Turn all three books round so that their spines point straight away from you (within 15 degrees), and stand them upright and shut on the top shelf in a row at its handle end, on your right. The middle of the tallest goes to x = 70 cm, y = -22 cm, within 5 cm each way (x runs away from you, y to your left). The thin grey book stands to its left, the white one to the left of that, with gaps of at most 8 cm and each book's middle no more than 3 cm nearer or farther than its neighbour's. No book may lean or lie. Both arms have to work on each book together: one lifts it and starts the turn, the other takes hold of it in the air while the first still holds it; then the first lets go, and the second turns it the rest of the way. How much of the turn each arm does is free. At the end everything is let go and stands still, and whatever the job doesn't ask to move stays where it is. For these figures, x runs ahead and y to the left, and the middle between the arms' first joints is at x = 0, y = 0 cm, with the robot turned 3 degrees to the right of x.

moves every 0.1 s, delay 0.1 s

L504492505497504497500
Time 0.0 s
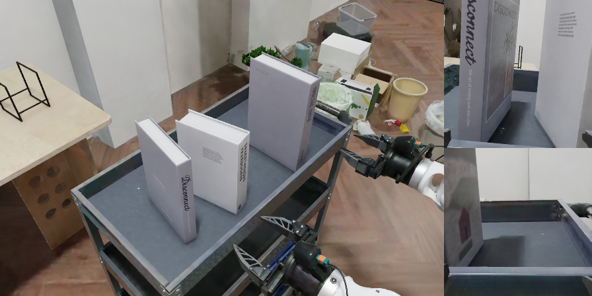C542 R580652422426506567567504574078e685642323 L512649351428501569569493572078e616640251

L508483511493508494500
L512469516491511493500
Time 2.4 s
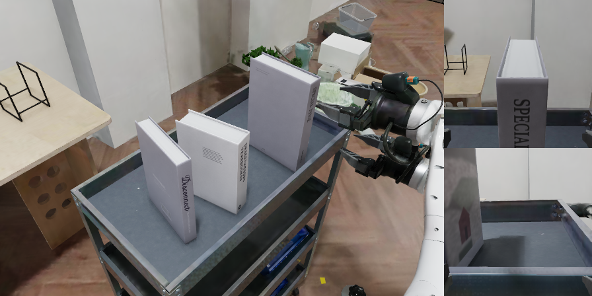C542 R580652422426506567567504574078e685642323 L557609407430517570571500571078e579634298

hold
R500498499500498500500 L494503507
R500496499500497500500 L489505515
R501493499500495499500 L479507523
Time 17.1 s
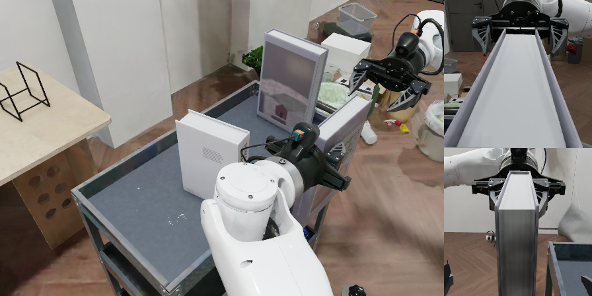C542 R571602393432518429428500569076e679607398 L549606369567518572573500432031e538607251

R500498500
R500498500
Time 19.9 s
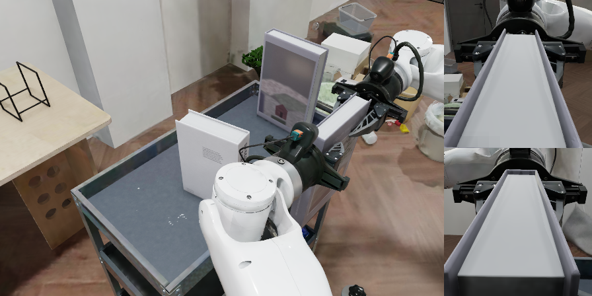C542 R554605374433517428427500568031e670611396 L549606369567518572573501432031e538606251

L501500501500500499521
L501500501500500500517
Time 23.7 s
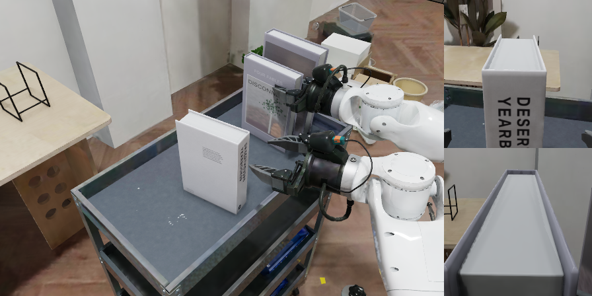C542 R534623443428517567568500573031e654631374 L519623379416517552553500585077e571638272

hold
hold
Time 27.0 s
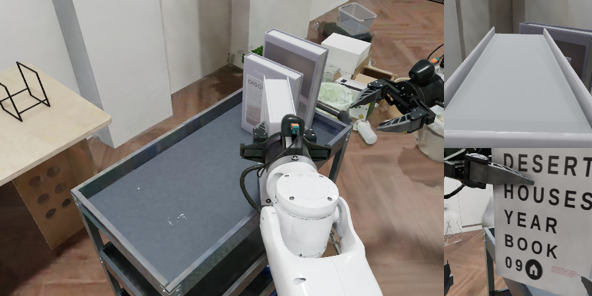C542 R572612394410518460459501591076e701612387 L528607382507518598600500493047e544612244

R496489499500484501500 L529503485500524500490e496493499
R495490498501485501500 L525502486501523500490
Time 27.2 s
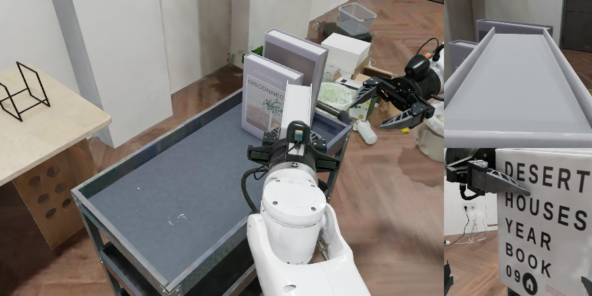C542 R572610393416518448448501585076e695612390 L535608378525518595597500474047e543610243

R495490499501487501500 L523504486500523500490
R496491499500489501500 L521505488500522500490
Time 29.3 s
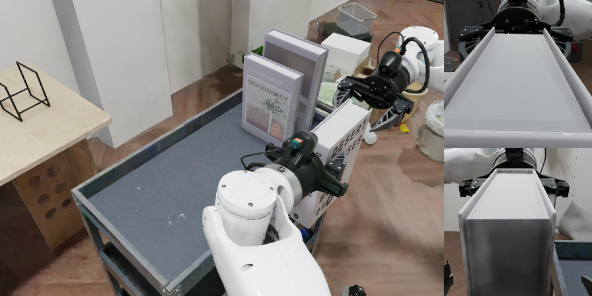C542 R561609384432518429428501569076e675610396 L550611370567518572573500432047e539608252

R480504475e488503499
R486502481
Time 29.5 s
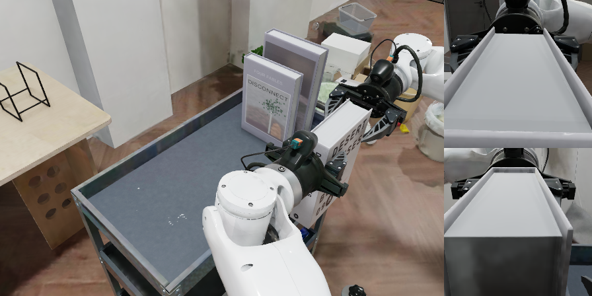C542 R556610379432518429427501569076e672611396 L550611370567518572573500432047e539608252

R491501488501499500493
R494501491501499500493
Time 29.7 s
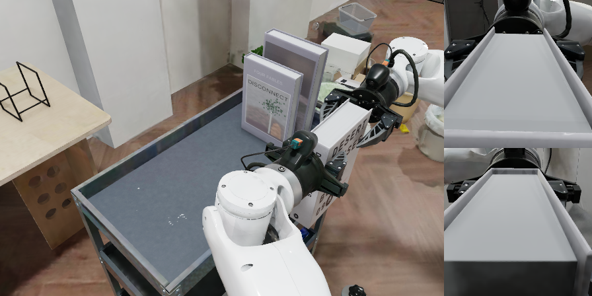C542 R554610376433518428427501568075e670612396 L550611370567518572573500432047e539608252

R497500495500499501460
R499500497500499500460
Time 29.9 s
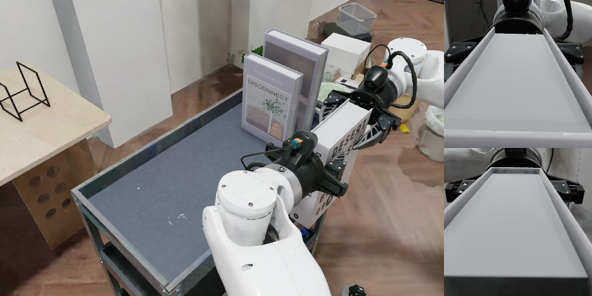C542 R553610375433518428427500568064e669612396 L550611370567518572573500432047e539608252

R499501498500500500460
R499501500500501500460
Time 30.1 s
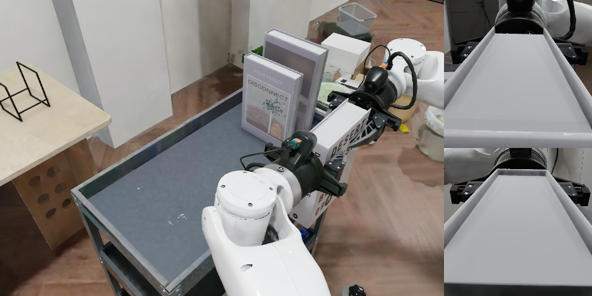C542 R553610374434518427426500567047e669612395 L549611370567518572574500432047e539608252

R499500501500501500460
R499500501500501500460
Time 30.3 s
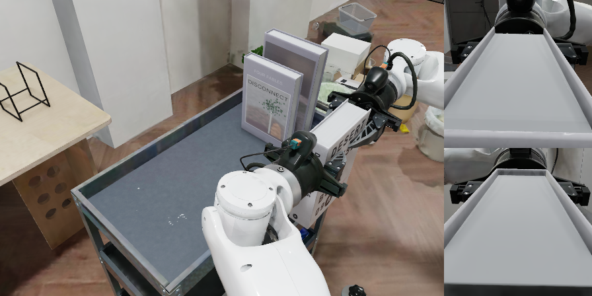C542 R553610374434518427426500567047e669612395 L549611370567518572573500432047e539608252

hold
hold
L501499500500501500521
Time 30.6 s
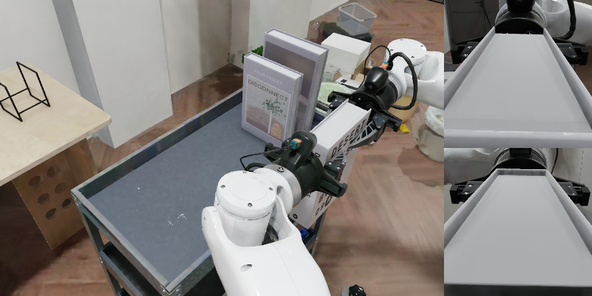C542 R553610374433518427426500568047e669612395 L549611370567518572573500432047e539608252

L501499500500501500521
L501500500500500500517
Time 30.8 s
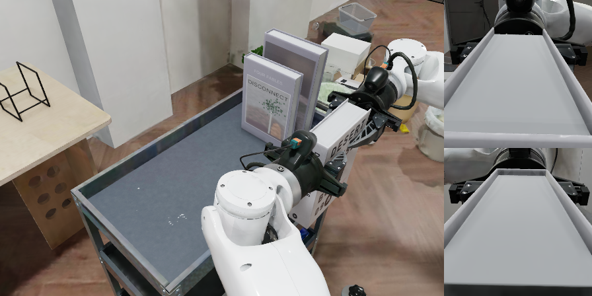C542 R553610374433518428427500568047e669612395 L549610370567518572573500432056e539608252

L499503500
L498503499
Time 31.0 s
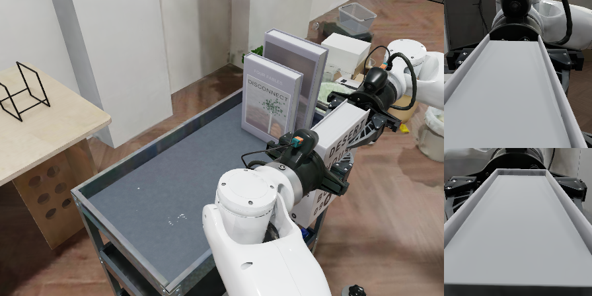C542 R552611374433518428427500568047e669612395 L550610370568517572573500431066e539608252

L498501500
hold
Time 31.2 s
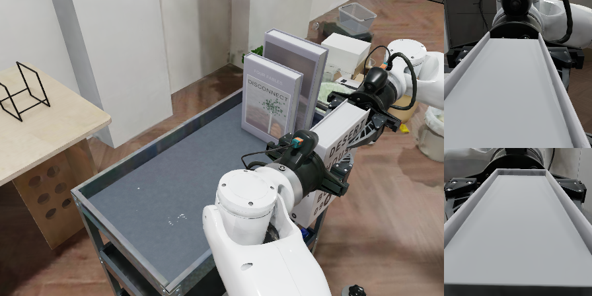C542 R552611374433518428427500568047e670612395 L550610370567518572573500431066e539608252

R505500505 L495501495
R511500511 L491501491
R519500522 L485500486500500500512
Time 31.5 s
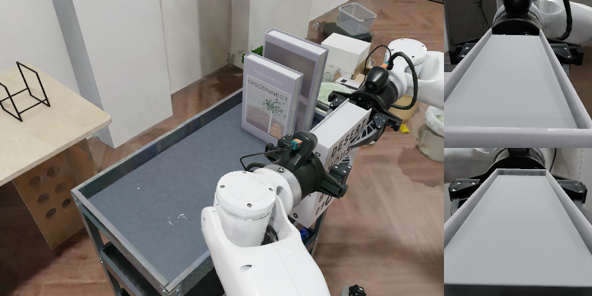C542 R554611375433518428427500568047e670612395 L549611369567518572573500431066e539608251

R524500529 L482499482500500500512
R517500531500506500490 L480499481500499500506
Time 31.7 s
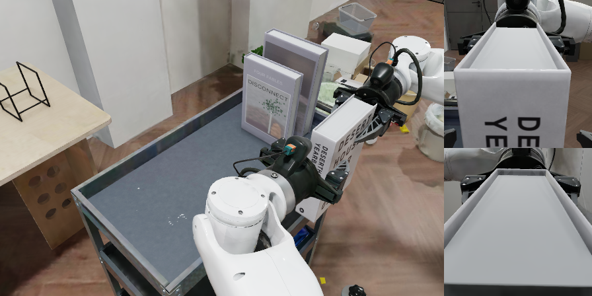C542 R558610379434518427426500567047e673611396 L546611366568518571572500431074e538607249

R507498529500512499490 L481500481
R498497525500516499490 L483500483
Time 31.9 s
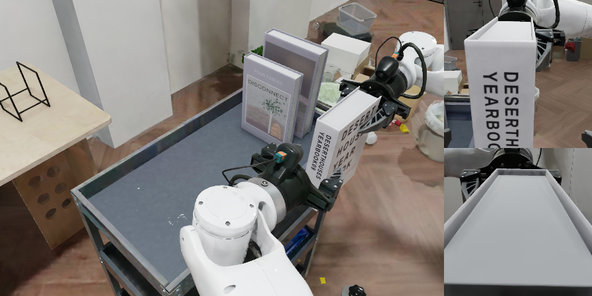C542 R560610386429518432431500572047e677610396 L542611362568518572573500431077e538605247

R492496524500519500490 L484500485
R485497521500522500490 L489499489
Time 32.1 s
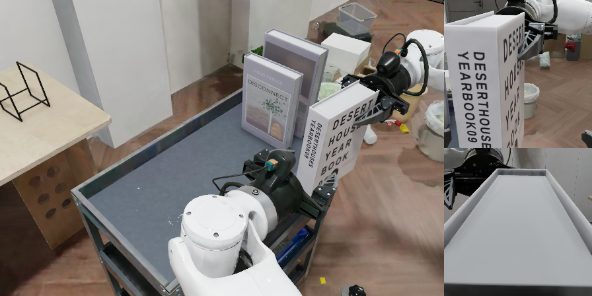C542 R559609392421518442441500581047e681610396 L539611359567518572573500431077e538604245

R480497520500523500490 L493499493
R475497517500523500490 L497499497
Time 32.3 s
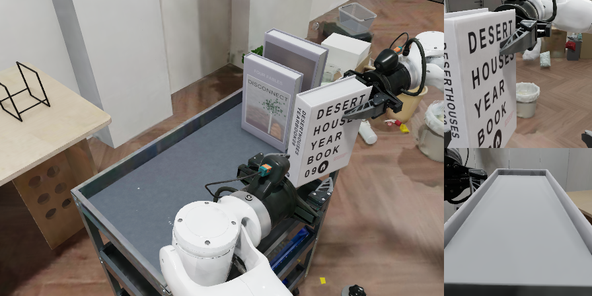C542 R555609397412518457456500590047e683612394 L537611357567518572573500432077e538604245

R470497516500523500490 L498499499e497493498
R467497513500522501490 Le497492498
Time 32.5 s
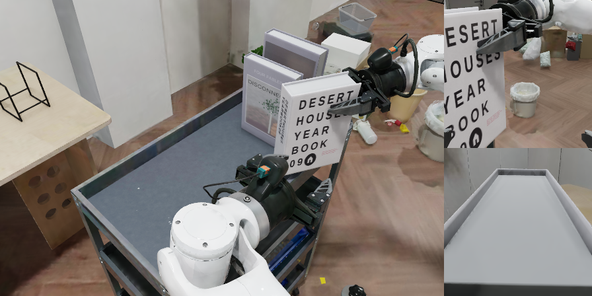C542 R550608403405519474473500596047e683614393 L537611356567518572573500432077e538603244

R465498514500522501490
R464500513500523501490
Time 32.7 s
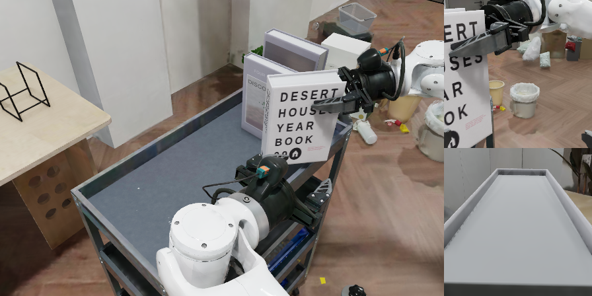C542 R543609407402519491491500600047e679618390 L536611356567518572573500432077e538602244

R463502511500523502490
R464506510499522502490
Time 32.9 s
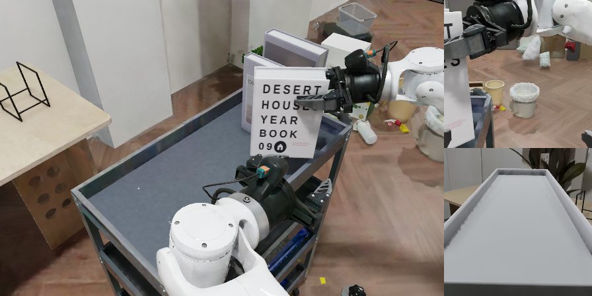C542 R536609412402519510510499600047e673622387 L536611356567518572573500432077e538602244

R466510512499522501490
R470513513499522501490
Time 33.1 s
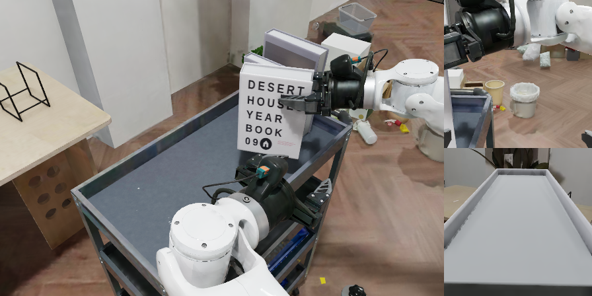C542 R530611416406519527527499596047e664626383 L536611356567518572573500432077e538602244

R473514512499522501490 Le498493498
R477517512499521501490 Le497493498
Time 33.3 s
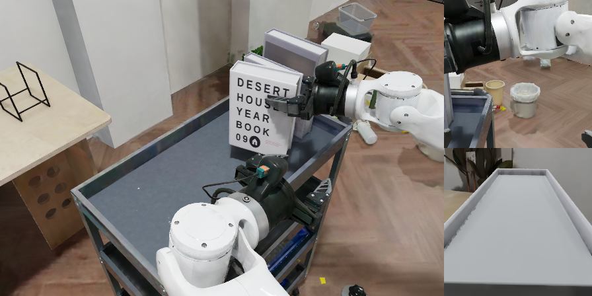C542 R525615421412518543544499590047e656629378 L536610356567518572573500432077e537601244

R479517510499519501490 L500502499
R484517508500515501490
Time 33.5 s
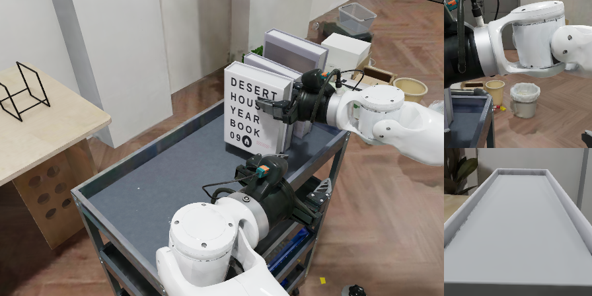C542 R521619425420518557558500582047e648630373 L536611356567518572573500432077e537600243

R487516506500512501490
R492515502500506500490
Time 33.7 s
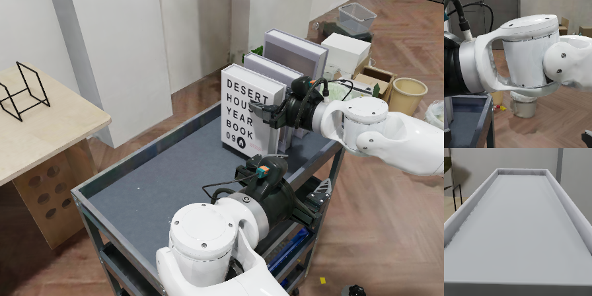C542 R519623427426518565566500575047e643630369 L536611356567518572573500432077e537600243

R495513497
R498508498
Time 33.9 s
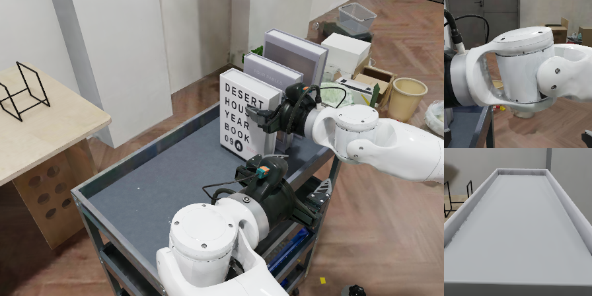C542 R518626428429518567569501573047e640629367 L536611356567518572573500432077e537600243

R499507499e499503494
R499503498e499502495
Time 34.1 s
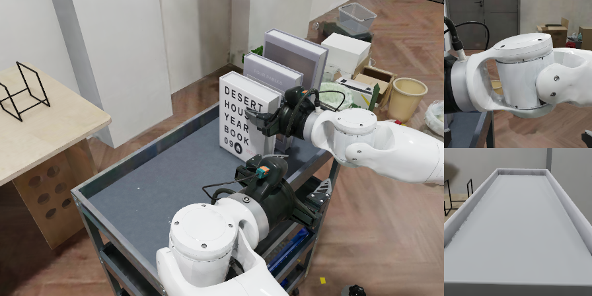C542 R518628428428518567569500573047e640630367 L536611356567518572573500432077e537600243

R499502498 Le498493499
R499501499 Le498493499
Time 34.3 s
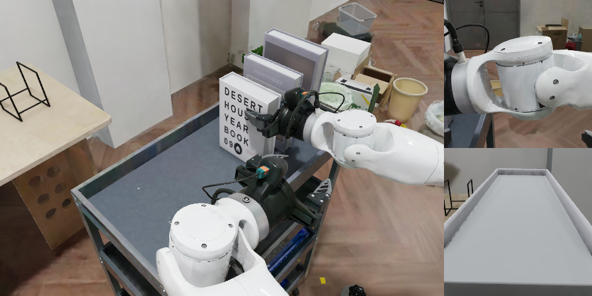C542 R518628428428518567569500573047e640630366 L536611356567518572573500432077e537600243

R499501499
R499501498
